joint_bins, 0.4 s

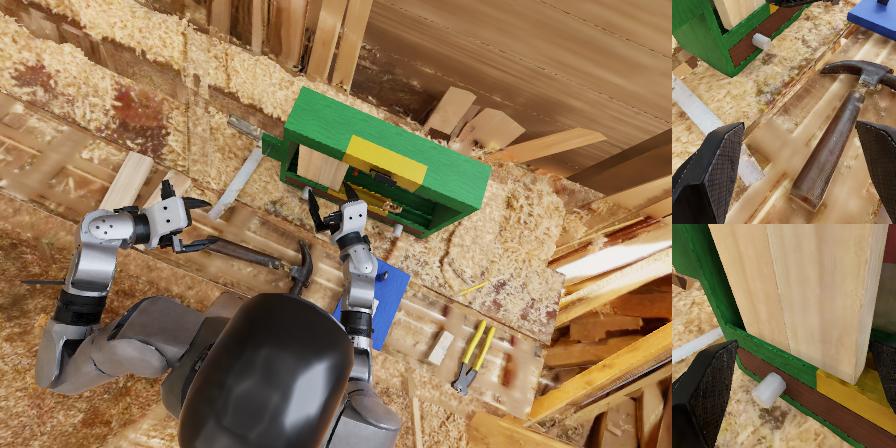R joints -25 3 14 18 5 7 26, 346 54 98, 67 72 -17, 71 -69 -13, 72. L joints 30 32 42 -37 -19 26 -72, 167 204 148, 59 -60 -53, -72 -69 -3, 61. Camera 71 32 857, 28 -3 -96, 46 -87 16

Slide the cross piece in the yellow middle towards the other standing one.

144 126 131 99 126 144 123 218 123 149 96 125 141 132 138 187
